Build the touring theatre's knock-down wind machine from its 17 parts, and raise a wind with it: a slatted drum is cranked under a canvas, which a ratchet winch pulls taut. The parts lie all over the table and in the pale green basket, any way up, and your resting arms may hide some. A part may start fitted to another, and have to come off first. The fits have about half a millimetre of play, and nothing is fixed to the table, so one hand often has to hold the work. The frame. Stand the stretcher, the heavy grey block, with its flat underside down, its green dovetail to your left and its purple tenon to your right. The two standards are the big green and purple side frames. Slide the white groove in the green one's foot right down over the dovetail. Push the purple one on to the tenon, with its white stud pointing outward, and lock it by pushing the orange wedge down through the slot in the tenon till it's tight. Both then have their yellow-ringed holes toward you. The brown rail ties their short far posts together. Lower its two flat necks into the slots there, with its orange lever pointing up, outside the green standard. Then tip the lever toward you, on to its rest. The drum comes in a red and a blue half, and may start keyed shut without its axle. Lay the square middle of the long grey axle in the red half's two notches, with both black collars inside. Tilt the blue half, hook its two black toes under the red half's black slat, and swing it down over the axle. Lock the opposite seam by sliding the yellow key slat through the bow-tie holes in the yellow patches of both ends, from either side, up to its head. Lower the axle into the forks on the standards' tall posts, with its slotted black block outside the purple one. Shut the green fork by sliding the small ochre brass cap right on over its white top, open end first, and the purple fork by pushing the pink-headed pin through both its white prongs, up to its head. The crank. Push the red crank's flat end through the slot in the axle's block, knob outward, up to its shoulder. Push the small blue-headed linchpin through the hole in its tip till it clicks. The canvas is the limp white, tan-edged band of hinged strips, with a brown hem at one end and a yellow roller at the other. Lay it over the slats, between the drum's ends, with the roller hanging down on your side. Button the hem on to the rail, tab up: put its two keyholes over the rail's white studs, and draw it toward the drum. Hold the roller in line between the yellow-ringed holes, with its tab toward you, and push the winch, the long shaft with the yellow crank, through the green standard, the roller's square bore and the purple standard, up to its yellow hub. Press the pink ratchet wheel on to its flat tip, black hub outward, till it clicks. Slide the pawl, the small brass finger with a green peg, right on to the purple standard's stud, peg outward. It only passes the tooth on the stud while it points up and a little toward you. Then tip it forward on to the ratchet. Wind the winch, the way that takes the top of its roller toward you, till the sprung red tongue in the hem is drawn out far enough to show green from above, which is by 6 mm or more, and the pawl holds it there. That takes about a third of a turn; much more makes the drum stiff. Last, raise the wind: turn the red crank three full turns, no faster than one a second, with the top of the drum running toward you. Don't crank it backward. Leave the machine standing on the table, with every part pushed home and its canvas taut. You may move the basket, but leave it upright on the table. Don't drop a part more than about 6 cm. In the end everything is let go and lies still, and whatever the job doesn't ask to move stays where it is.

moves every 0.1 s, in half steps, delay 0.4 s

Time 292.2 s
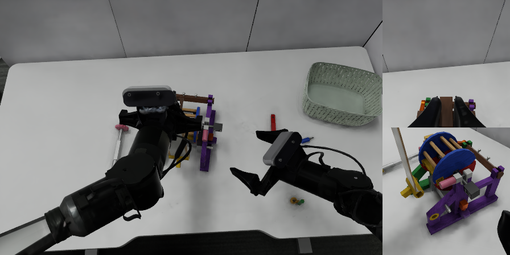C564 R529671314429546553561503579099 L488637331513544589599495487010

L503510503
L503510503500500503491
L501506502
hold
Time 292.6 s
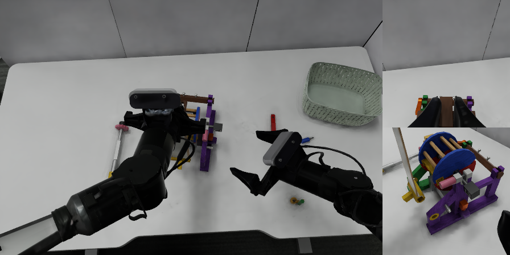C564 R529671314429546553561503579099 L490640331514545588599496486010

L496498501
L496496501
L496496501
L496496501
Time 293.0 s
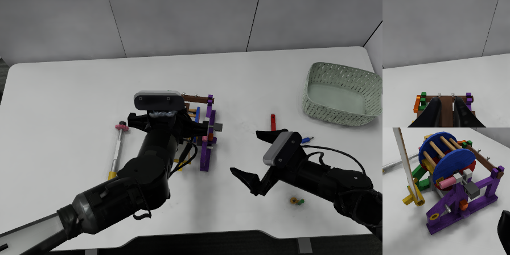C564 R529671314429546553561503579099 L491642331514546588599498485010

L496496501
L496496501
L496498501
L496498501
L496496501
L498496501
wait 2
L506508529494500502491
L513518555487498503491
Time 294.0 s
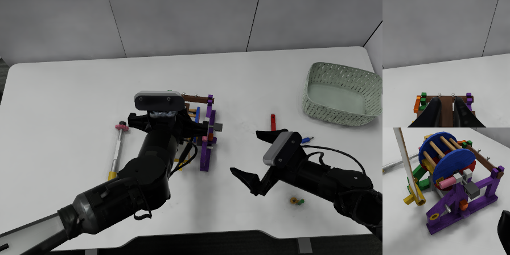C564 R529671314429546553561503579099 L491642332514546588599498485010

L510518549488498505491
L512522553487500503491
L512524566487502500491
L515526579486502499491
L512530585486502499491
L512534582486502499491
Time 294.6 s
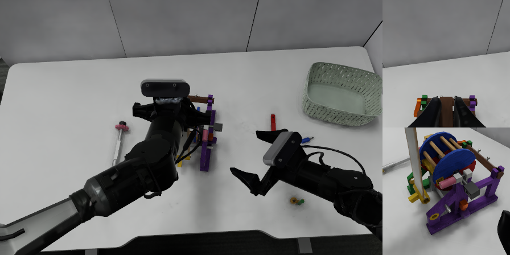C564 R529671314429546553561503579099 L493645339511551586599500487010

L512536579486504499491
L511542575484502500491
L512548572483502499491
L512556566482502500491
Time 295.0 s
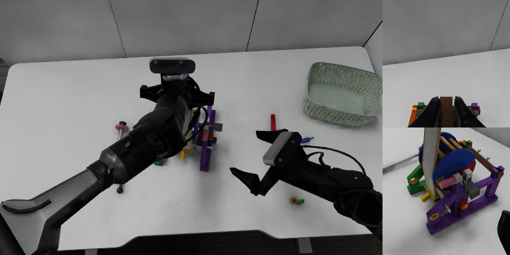C564 R529671314429546553561503579099 L494649350511556582599499487010

L508562562480502501491
L507568552479502500491
L504574544477500501491
L502578533477500501491
